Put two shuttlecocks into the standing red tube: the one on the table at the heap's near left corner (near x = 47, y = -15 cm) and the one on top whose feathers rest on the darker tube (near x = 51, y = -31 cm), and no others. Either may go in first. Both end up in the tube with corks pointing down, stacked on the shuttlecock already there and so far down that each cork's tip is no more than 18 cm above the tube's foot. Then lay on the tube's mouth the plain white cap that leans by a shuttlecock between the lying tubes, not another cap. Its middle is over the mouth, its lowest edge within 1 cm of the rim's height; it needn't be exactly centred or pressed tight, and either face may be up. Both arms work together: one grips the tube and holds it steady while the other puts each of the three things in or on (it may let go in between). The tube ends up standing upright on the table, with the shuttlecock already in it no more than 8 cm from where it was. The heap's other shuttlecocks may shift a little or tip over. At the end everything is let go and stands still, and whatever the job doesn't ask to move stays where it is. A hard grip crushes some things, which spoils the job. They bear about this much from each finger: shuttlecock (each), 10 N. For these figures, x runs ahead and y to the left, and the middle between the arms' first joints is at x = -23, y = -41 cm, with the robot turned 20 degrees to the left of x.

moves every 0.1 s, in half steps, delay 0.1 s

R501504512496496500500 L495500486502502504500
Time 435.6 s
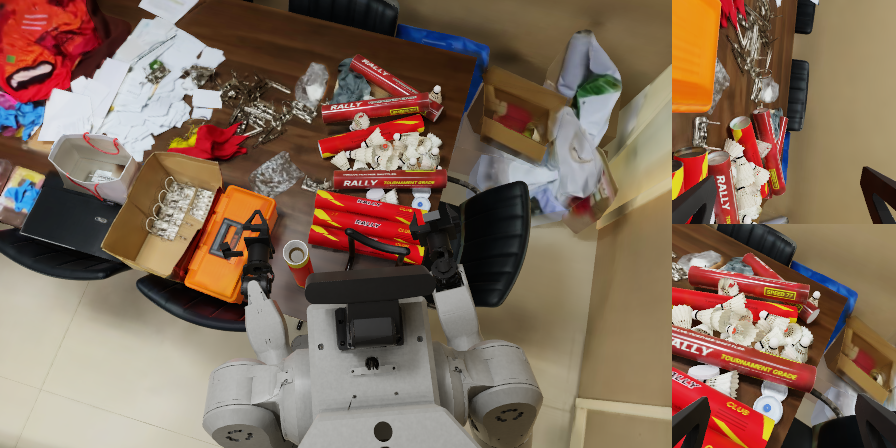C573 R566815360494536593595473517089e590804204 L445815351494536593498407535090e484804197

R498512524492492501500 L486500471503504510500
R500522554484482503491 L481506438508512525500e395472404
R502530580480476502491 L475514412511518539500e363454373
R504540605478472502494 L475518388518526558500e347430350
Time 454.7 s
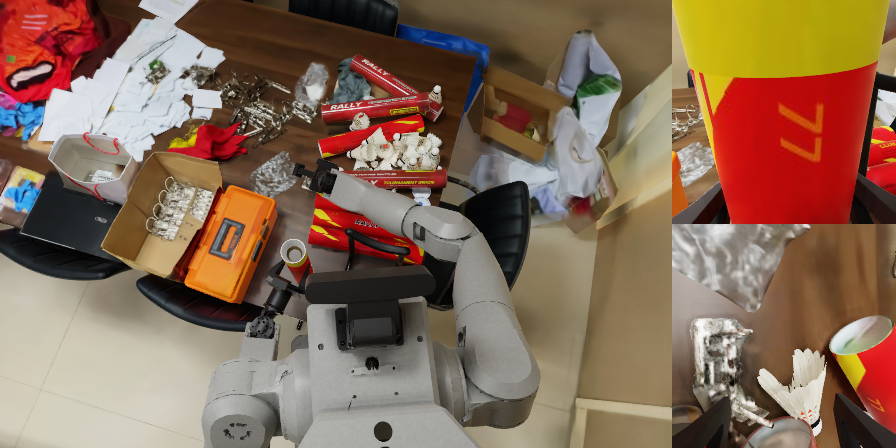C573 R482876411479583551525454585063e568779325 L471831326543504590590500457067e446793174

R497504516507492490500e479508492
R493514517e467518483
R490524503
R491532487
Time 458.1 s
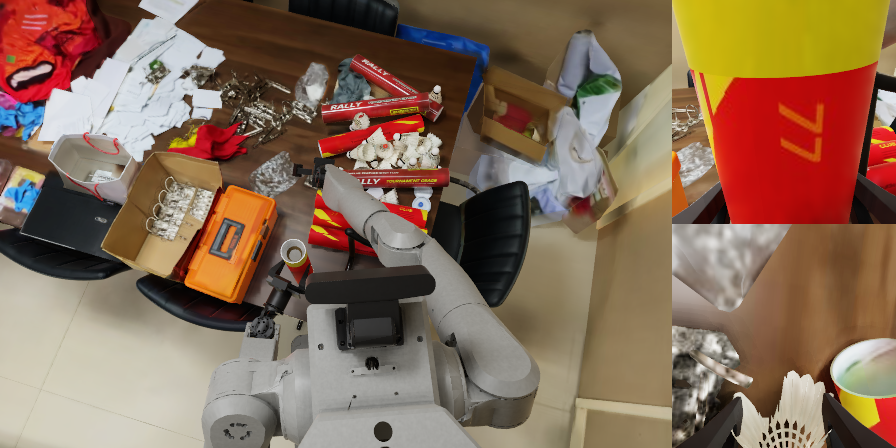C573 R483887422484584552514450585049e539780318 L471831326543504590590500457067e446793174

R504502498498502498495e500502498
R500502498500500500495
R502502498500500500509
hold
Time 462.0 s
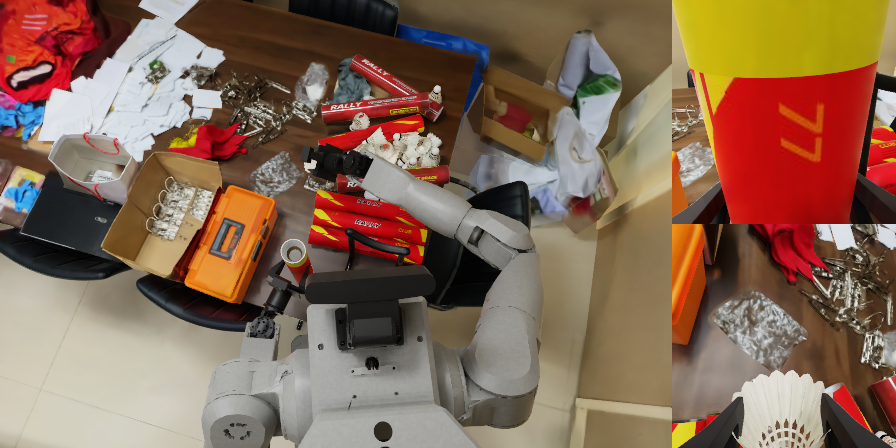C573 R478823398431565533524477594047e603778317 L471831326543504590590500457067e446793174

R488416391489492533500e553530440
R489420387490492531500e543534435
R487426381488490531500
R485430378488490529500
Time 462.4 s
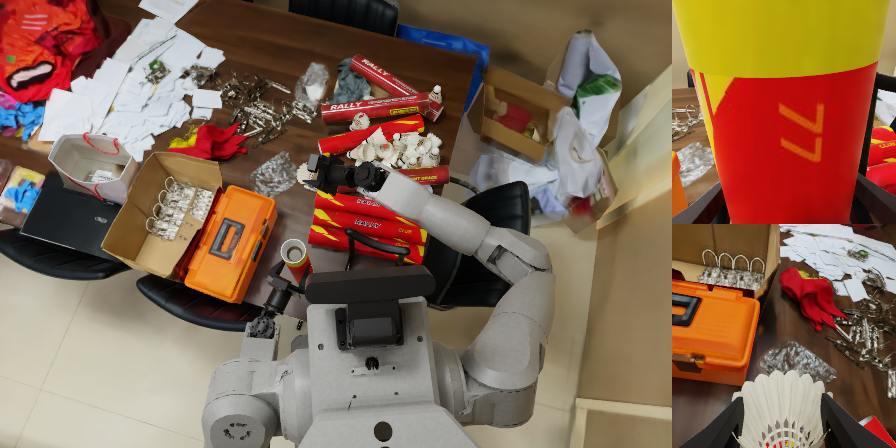C573 R475803378417549525523489597047e612782307 L471831326543504590590500457067e446793174

R487426383490492529500
R487422383492492529500
R487424383492492529500
R485432378490492527500e509536433
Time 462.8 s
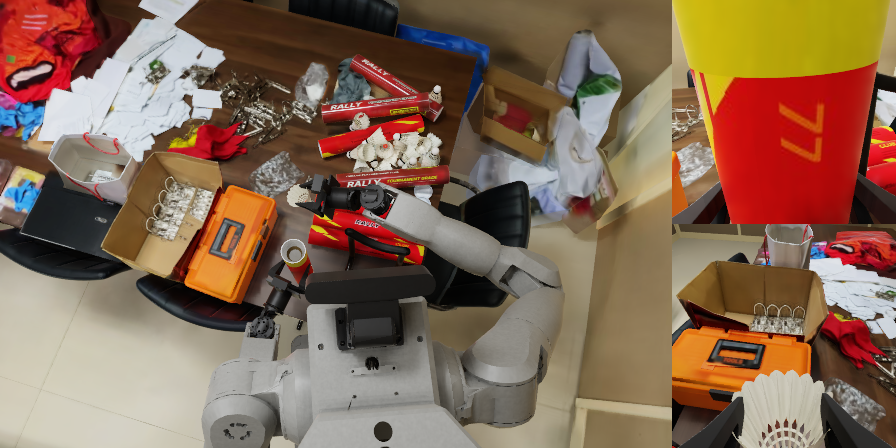C573 R472787356407532518519499598047e617787296 L471831326543504590590500457067e446793174

R484434376488492525500e503540430
R484452374488492525500
R480466374490490523500
R485512409493494517500
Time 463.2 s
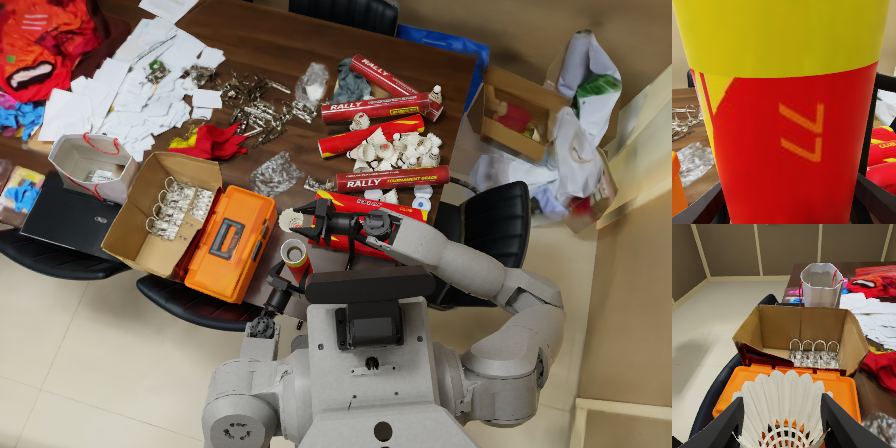C573 R469776333402517512513508599047e619792285 L471831326543504590590500457067e446793174

R493546441493496511500
R498570474
R501578490e499514462
R504558500e498512472
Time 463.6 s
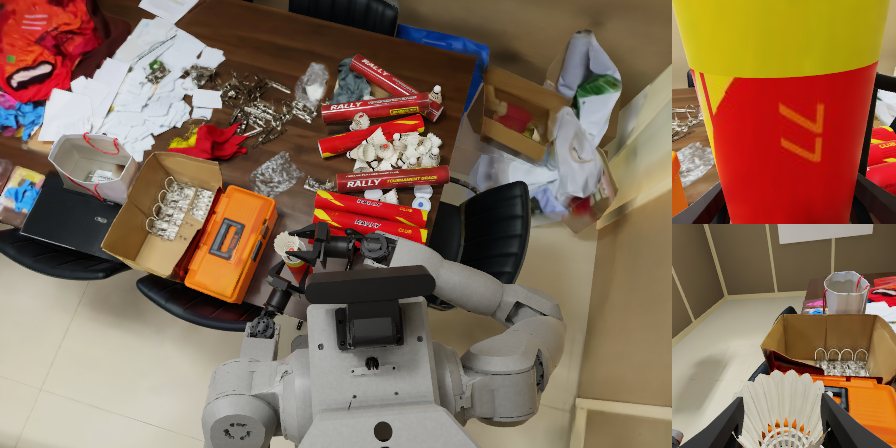C573 R467786325401512509510511599047e620795277 L471831326543504590590500457067e446793174

R502538500
R498514496
hold
hold
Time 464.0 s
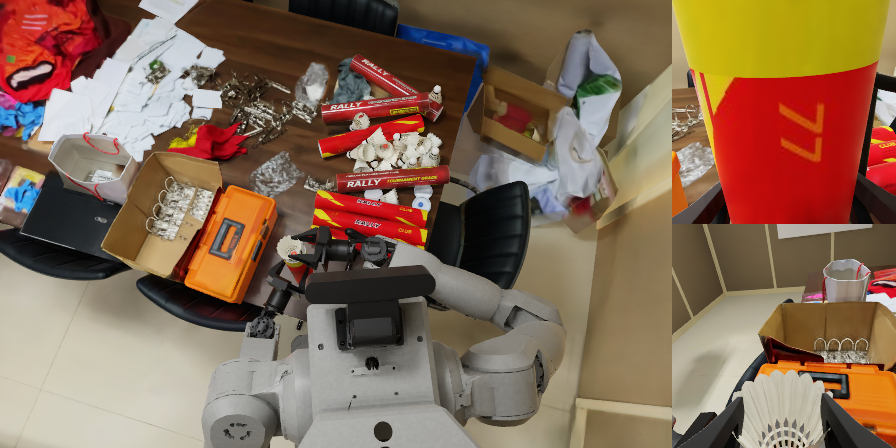C573 R468791325401512510511512599047e620796274 L471831326543504590590500457067e446793174

hold
R500500500502500500531
R500498500502500500531
R500500500500500500519
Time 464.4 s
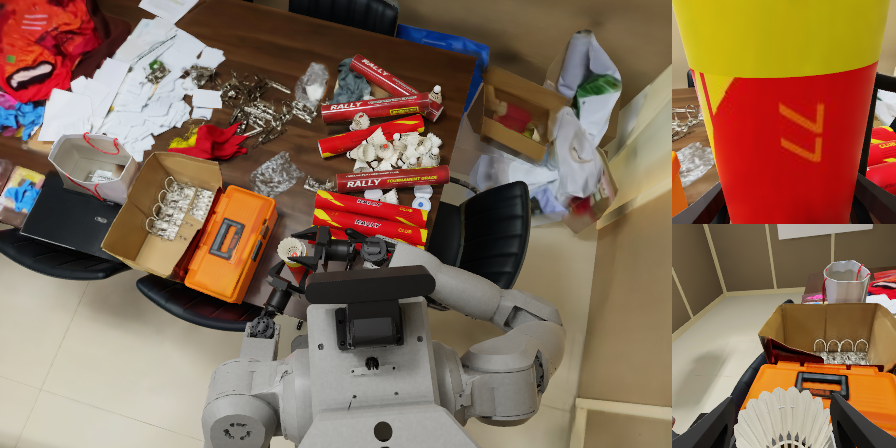C573 R468791325401512510511511599075e620796274 L471831326543504590590500457067e446793174

hold
hold
hold
hold
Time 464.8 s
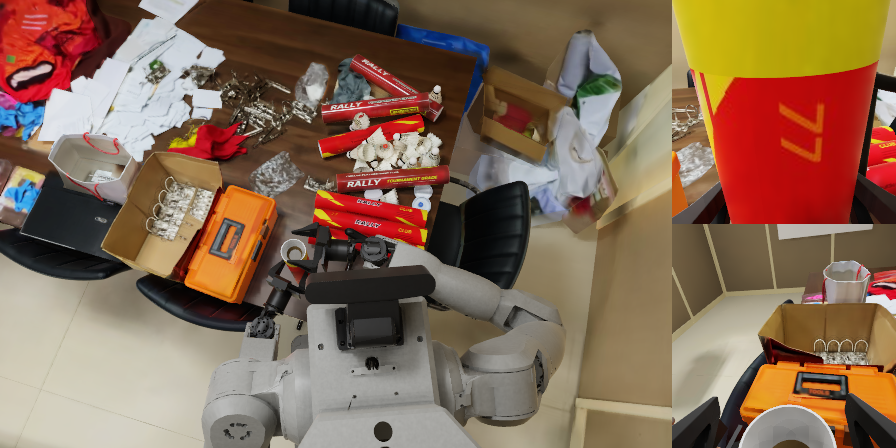C573 R468791325401512510511511599077e620796274 L471831326543504590590500457067e446793174

R502490500
R506482500
R516472521496504496500
R527466540490508493500
R542480578485518489500
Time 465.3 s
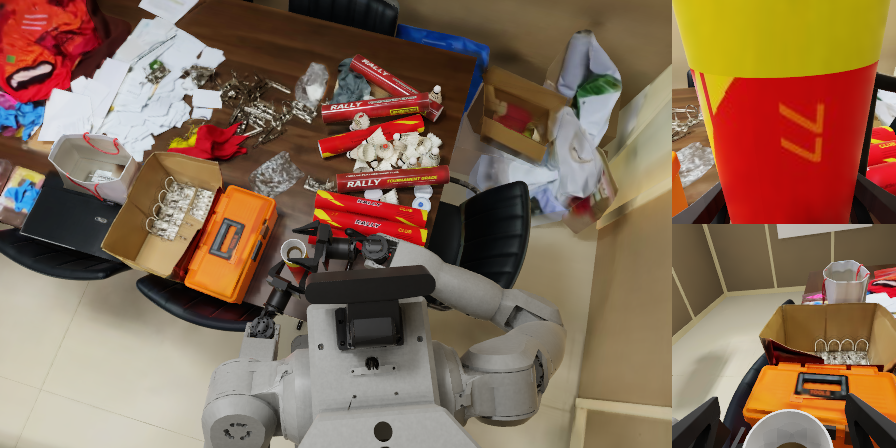C573 R470787329402514511513515598077e620796275 L471831326543504590590500457067e446793174

R551498598479524486500
R556530603473526480505
R560554601470526478505e492506497
R563570595468526475500e488510495
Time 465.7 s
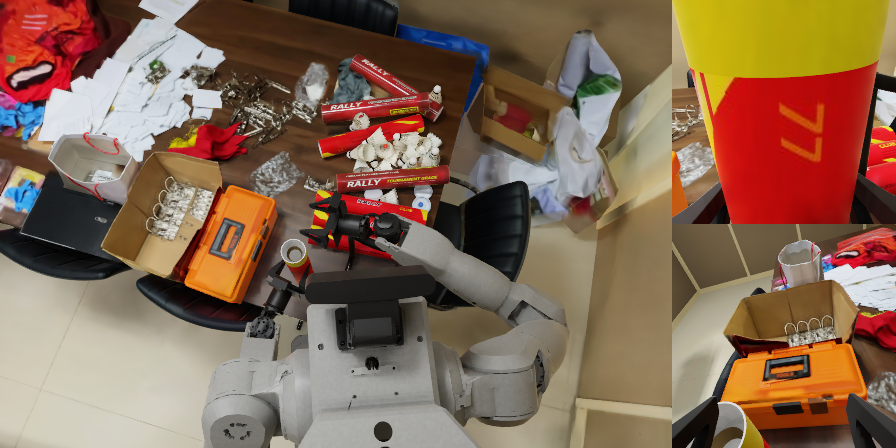C573 R481790349408530524532529590081e620795277 L471831326543504590590500457067e446793174

R561578587466528477500
R555590568466524475500
R557594569466526473500
R559594571466526471500e490496529
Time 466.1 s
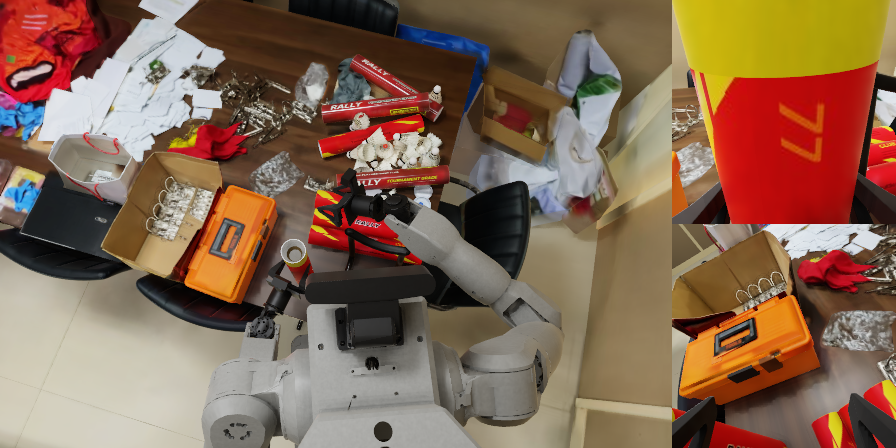C573 R494807366421552531555540573081e618796278 L472831326543504590590500457067e446793174

R559592569468524471500e489490539
R561592567470520468500
R568590576473524466500
R555594564471524466500e481480563
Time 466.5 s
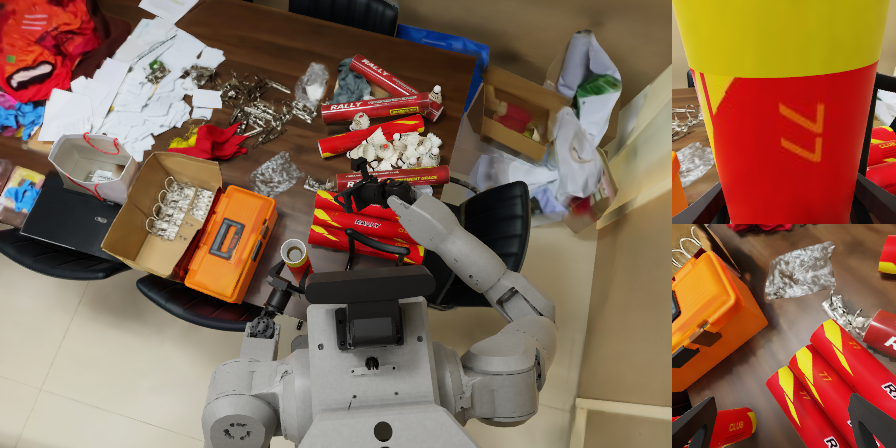C573 R508827380441575530576539552081e614795285 L472831326543504590590500457067e446793174

R546596554471520466500e494462582
R559600563473522460500e489456591
R582602585476528454500e473458592
R580602586478528452500
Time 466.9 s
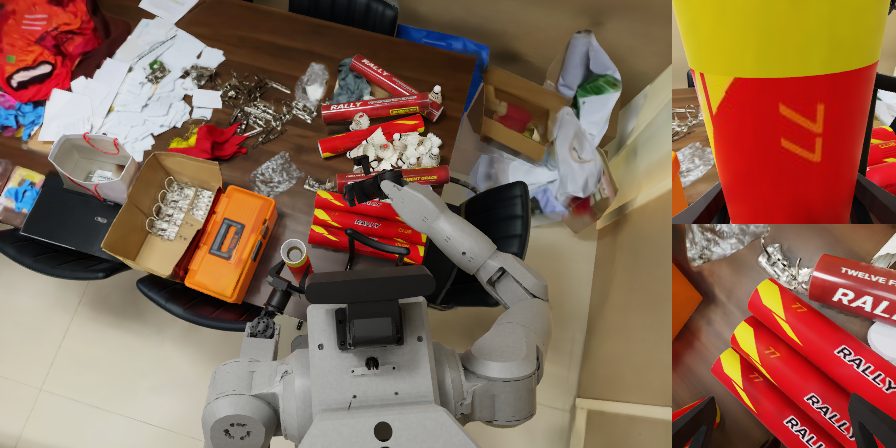C573 R518848387466592519590527534081e608792297 L472831326543504590590500457067e446793174

R559598571479524456500
R529596544481520462500e417488564
R516598527483518465500e413488557
R516580527490514471500
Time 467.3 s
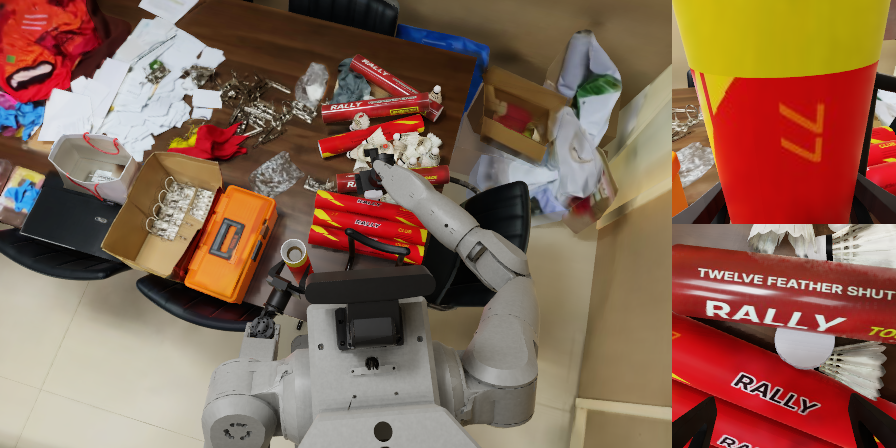C573 R528870396496600508599502517081e596789308 L472831326543504590590500457067e446793174

R508560523496512480500
R501538516499506490500
R503532508499504492500e482478529
R500520502e500472530
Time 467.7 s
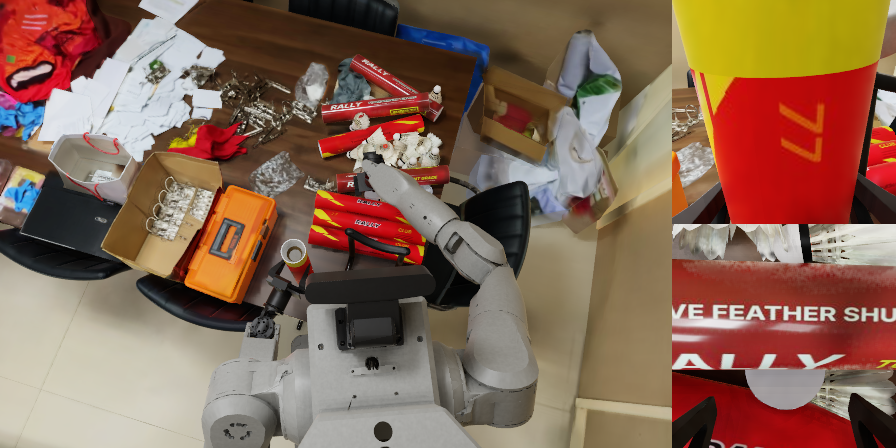C573 R529880398507600505599493512081e586788313 L472831326543504590590500457067e446793174

R505502512
R509492515
R510500507
R506500502
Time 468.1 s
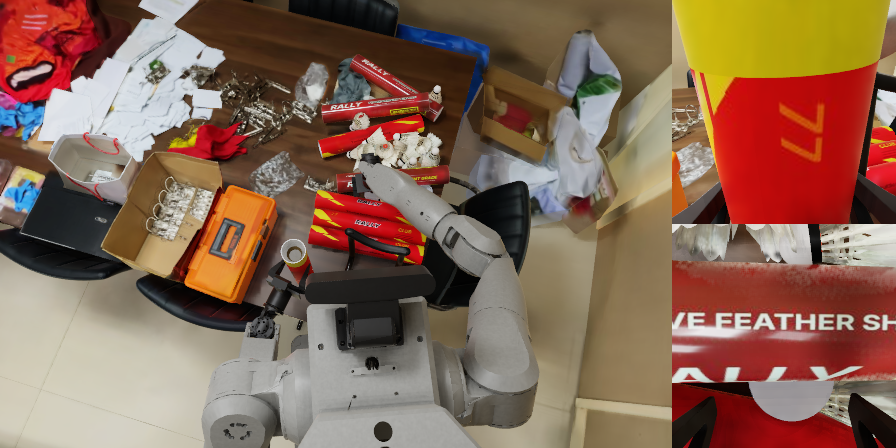C573 R528880399507600506599492511081e586785316 L472831326543504590590500457067e446793174

R506500500
R506500500
R506500502
R504500500
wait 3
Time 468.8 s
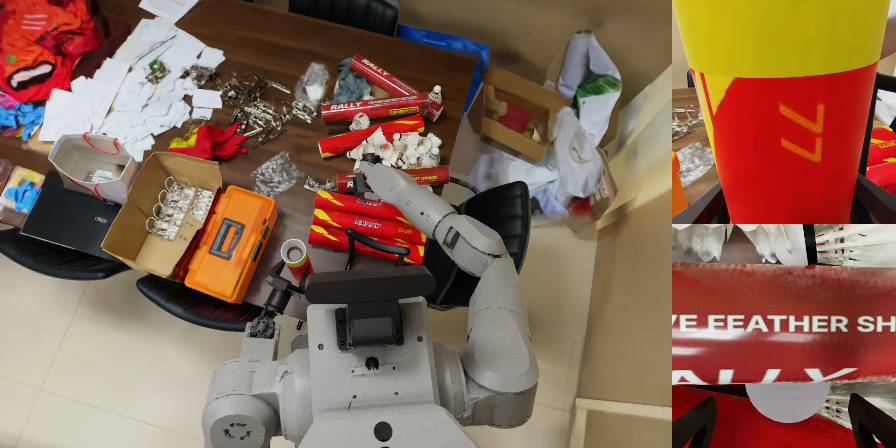C573 R529881399507600506599492511081e586785316 L472831326543504590590500457067e446793174

hold
hold
R502506504502502500500
R502514506504502500500
R502526506
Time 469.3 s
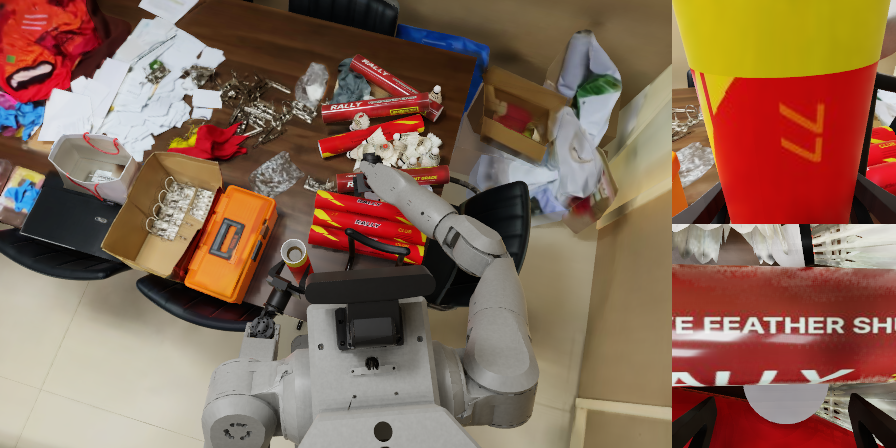C573 R530881400507599507599492510081e585784317 L472831326543504590590500457067e446793174

R504534504e491484517
R496534502e486482521
R495520514
R493516508
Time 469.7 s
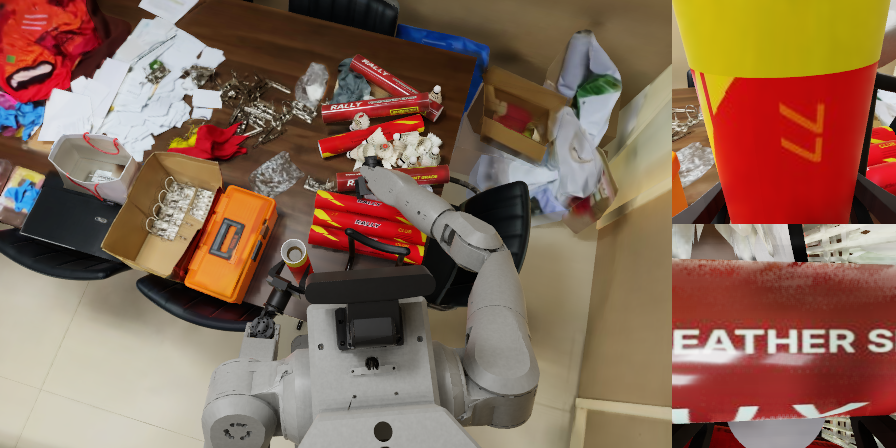C573 R531888401507599507599492510081e584783319 L472831326543504590590500457067e446793174

R494516502
R494508500
R496504500e502492506
R496502500e504492506
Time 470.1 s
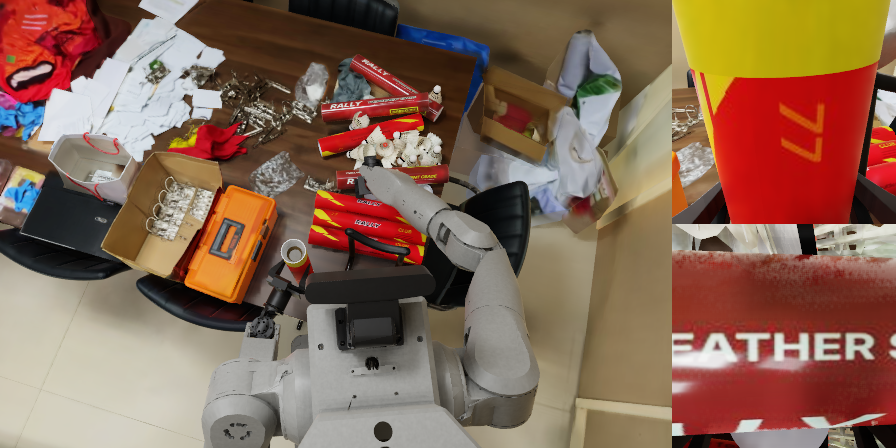C573 R531890401508599508599491510081e582783320 L472831326543504590590500457067e446793174

R496502500
R496502500
hold
hold
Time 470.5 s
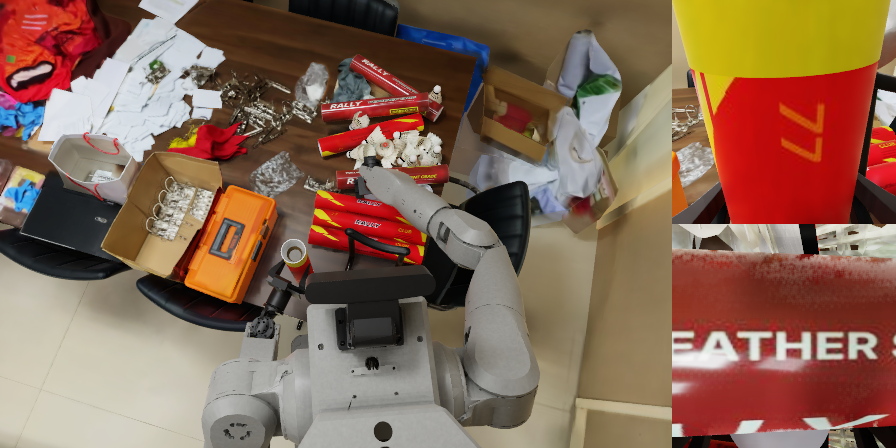C573 R531890401508599507599491510081e582782320 L472831326543504590590500457067e446793174

hold
R498504500
R500508500
R500510502
R500510500
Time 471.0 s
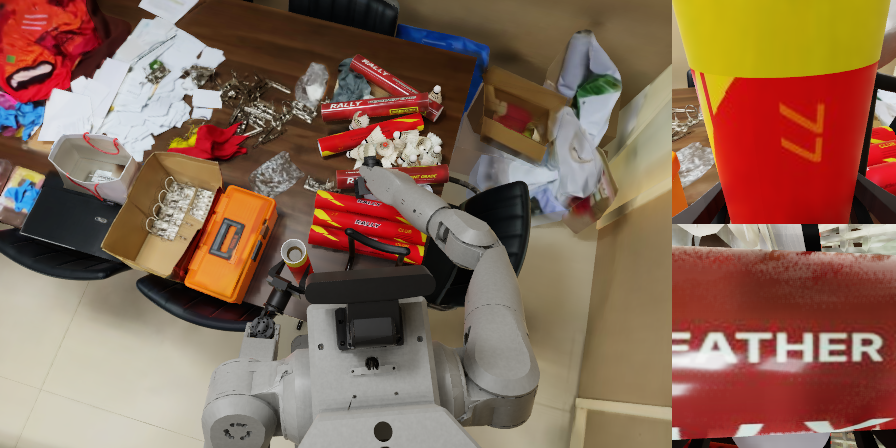C573 R531890401507600507599493509081e581782321 L472831326543504590590500457067e446793174

R500508500502500500494e501492508
R500504498502500500494e506492506
R502502498500500500488
R504504494498500498488
